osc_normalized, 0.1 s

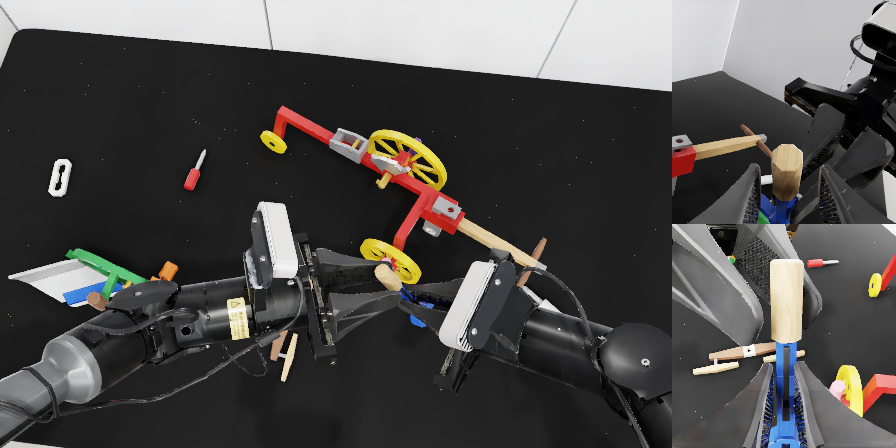R 269 -70 181, 34 80 -49, 93 -37 3, 10. L 274 -37 208, 28 -95 -10, -89 -30 34, 30. Camera 103 -8 800, 36 3 -93, 9 -100 0

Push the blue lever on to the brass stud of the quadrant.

[0.000, 0.000, 0.000, 0.000, 0.000, 0.000, 1.00, 0.003, -0.002, -0.001, 0.000, 0.000, 0.000, 0.40]
